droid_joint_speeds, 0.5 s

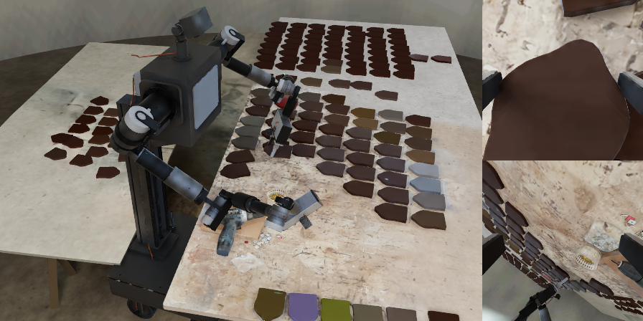R joints 144 -97 -50 -78 12 132 36, 559 -284 185, 8 70 -71, -70 -47 -54, 82. L joints 38 60 -27 -117 -81 104 74, 282 244 67, -30 -14 -94, -43 90 1, 81. Camera 792 -1535 1267, -28 77 -56, 94 34 0

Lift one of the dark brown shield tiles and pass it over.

[0.29, 0.18, 0.08, 0.48, 0.75, 0.11, -0.73, 0.00, 0.00, 0.00, 0.00, 0.00, 0.00, 0.00, 0.00, 0.40]
